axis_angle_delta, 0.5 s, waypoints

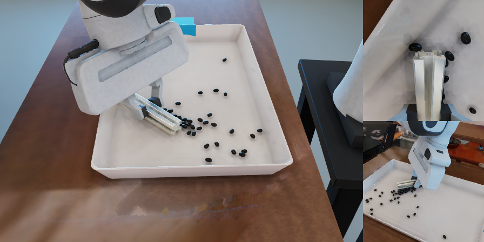R 372 47 22, -31 24 -92, -62 -78 1, 20. Camera 291 523 398, 5 -76 -65, -100 -7 1

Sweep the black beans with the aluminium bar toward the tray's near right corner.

position: 0.5 -3.3 0.4; rotation: 0.02 -0.04 -1.00 18.9; gripper: 0.0
